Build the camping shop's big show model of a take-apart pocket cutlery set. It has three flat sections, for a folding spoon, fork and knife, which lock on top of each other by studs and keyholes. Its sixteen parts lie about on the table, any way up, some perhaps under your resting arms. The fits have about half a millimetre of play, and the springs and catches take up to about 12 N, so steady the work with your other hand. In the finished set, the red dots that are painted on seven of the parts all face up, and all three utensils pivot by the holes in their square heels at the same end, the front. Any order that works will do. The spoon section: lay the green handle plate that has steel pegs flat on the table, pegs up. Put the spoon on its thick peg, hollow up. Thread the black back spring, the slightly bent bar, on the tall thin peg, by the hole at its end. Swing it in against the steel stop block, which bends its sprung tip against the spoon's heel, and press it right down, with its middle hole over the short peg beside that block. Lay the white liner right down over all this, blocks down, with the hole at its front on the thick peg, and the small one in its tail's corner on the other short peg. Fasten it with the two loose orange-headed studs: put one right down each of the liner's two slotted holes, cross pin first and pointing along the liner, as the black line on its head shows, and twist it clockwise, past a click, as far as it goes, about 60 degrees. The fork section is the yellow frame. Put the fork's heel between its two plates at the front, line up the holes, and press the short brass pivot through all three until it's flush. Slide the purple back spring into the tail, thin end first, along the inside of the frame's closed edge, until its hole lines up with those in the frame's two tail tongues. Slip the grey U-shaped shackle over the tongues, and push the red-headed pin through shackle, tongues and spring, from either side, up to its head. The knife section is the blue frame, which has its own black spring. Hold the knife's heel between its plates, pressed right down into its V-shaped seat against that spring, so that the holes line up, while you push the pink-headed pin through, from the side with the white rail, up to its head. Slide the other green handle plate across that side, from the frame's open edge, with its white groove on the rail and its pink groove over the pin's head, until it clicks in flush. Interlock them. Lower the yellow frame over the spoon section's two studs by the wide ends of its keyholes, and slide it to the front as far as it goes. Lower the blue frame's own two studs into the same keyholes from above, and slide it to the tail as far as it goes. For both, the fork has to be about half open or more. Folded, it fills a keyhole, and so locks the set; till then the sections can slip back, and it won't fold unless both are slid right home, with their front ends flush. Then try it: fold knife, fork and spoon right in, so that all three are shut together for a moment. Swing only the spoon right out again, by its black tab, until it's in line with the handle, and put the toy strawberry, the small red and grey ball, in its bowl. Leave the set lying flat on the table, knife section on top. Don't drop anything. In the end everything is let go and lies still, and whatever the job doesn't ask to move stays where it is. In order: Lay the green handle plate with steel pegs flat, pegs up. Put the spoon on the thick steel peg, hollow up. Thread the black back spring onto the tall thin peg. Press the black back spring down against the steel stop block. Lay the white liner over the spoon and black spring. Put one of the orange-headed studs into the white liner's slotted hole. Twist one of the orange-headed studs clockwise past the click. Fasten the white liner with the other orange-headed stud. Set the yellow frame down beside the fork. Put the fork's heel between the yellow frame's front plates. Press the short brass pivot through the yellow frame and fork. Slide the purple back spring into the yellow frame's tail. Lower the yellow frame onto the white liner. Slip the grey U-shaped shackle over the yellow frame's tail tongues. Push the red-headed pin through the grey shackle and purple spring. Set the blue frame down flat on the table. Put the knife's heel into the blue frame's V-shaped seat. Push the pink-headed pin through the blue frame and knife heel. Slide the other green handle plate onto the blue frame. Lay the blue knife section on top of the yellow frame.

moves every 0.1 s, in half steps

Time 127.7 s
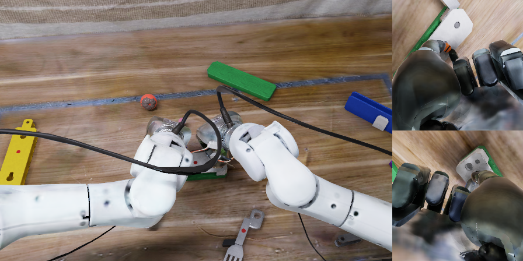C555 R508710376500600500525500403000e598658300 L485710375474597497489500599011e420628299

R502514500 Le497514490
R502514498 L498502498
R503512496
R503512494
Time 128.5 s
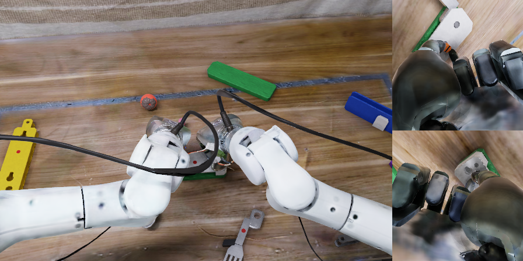C555 R508712376500600501525501403000e598659299 L485710375474597499495500600011e418629297

R503508496 L498504498500540500492
R503506496e505492505 L498502498500540500492
R503506496e505492505 L498502498500540500492
R503506496 L498502498498540500492
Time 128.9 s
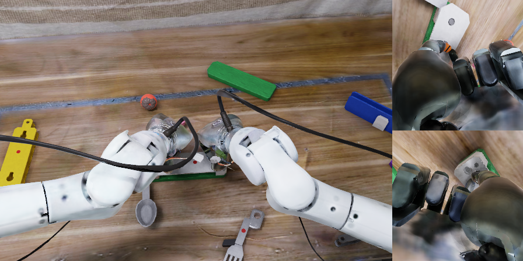C555 R508712376500600501525501403000e599658300 L485710375475597506523500597011e409624293

R503506496 L498502498498540500492
R503504496 L498502498500540500492
R503504496 L498502500500540500492
R503506496 L498502500500538500492
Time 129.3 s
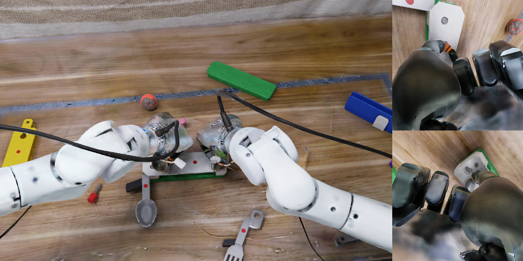C555 R508712376500600501525501403000e599658300 L485710375478597513549500587011e405618291

R503506496 L498502500500538500492e496484503
R503504496 L500504500500540500492
R503504496 L500504502500540500492
R503506496 L500504502500540502492
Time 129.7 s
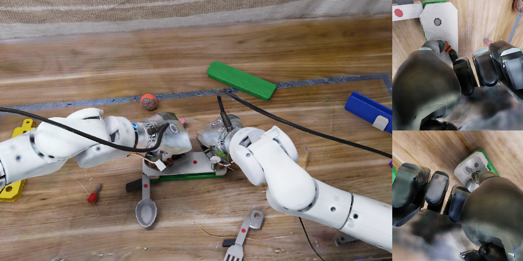C555 R508712376500600501525501403000e599658300 L485710375483597518572499570011e405615293

R503506496 L500504502500540502492
R503506496 L500504502500538502492
R503504496 L500504502500538502492
R503504496 L502504502500540502492
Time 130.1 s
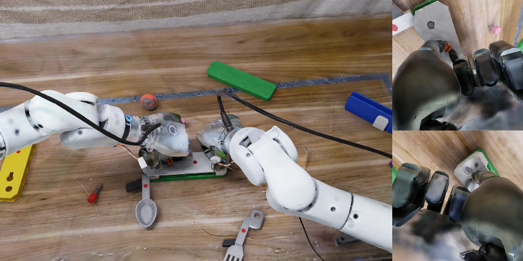C555 R508712376500600501525501403000e599658300 L485710375489597522588499548011e409612298

R503506496 L501504504500524502492
R503506496 L501502504502508502492
R503506496
R503504496
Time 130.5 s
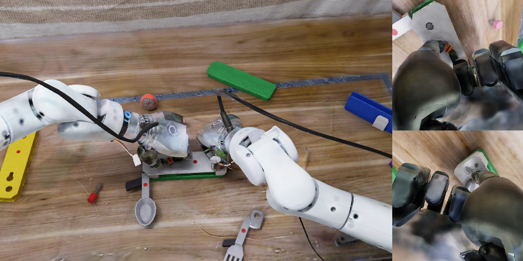C555 R508712376500600501525501403000e599658300 L485710375490597523591500542010e412611301

R503504496
R503504496
R503504496
R503504496
R503504496
R502504498
R500504498
R500504498
R500504498
R500504498 L502502500500500500514
R500504498 L502502500500500500513
R500504498 L502504500500500500511
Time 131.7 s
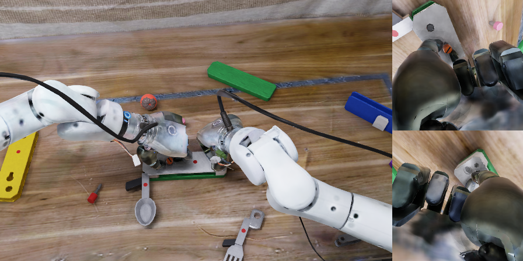C555 R508712376500600500525501403000e599658300 L484711375489597523591500542018e412611301

R500504498 L504500501
R500504498 L506498501
R500504498 L506498501
R500504498 L508498499
R500504498 L515476482
